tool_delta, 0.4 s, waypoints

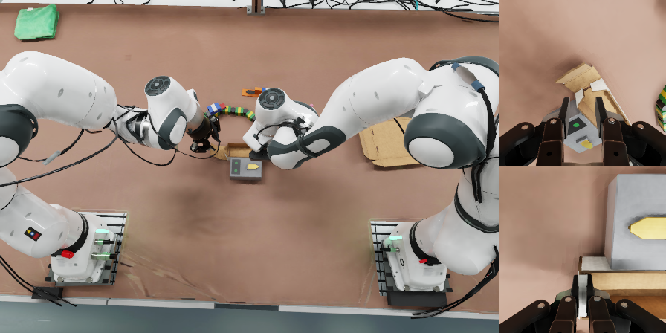R 59 1069 452, 3 100 0, -100 3 3, 10. L -127 1008 456, 29 96 -1, 53 -15 83, 30. Camera 1094, -1 94 35, 100 1 0

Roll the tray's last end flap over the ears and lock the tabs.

R500500500500500500491 L519490495497499543500
